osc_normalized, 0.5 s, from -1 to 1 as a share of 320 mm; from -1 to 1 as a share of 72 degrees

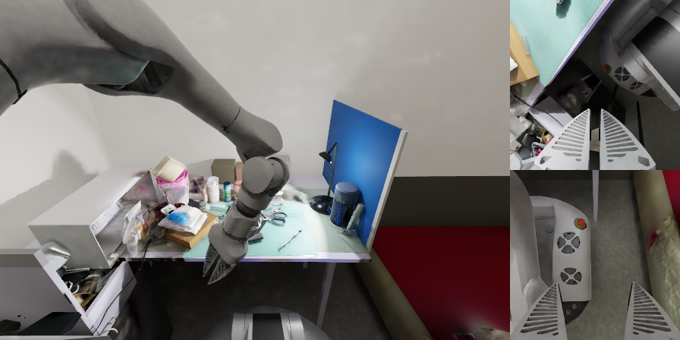R -101 -300 -187, 34 0 -94, 0 -100 0, 119. L 125 153 78, -3 45 -89, -69 -65 -30, 15. Base. Camera -239 24 574, 89 1 -45, 0 -100 -2

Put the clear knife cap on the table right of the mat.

[0.000, 0.000, 0.000, 0.000, 0.000, 0.000, -0.98, 0.000, 0.000, 0.000, 0.000, 0.000, 0.000, 0.75, 0.078, 0.007, -0.001]
